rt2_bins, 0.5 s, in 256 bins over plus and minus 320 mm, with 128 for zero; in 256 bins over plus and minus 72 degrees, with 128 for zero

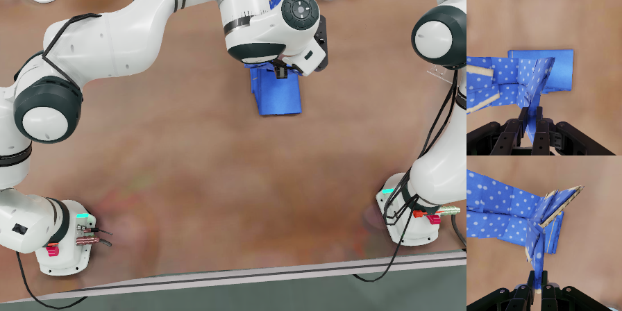R 590 -220 293, -28 3 -96, 94 21 -26, 12. L 354 -138 291, 26 -2 -97, -97 3 -26, 12. Camera -153 14 1202, 27 -2 -96, -8 -100 -1

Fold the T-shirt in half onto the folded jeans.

0 130 123 123 128 128 127 255 124 124 97 128 120 128 255
